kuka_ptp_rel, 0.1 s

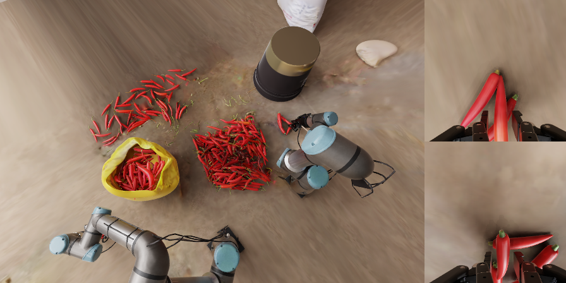R joints 15 -96 153 -149 -65 -85, 311 -507 33, 42 8 -91, -19 98 0, 33. L joints 126 -51 83 -122 -90 -35, 487 817 32, 0 -1 -100, -95 32 0, 35. Camera 200 232 1328, 24 -19 -95, -61 -79 0

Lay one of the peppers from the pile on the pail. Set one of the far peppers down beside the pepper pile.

R: GRIP(17.2)
L: PTP_REL {A1 -0.01, A2 -0.03, A3 0.05, A4 -0.05, A5 0.02, A6 -0.02}
L: GRIP(16.7)
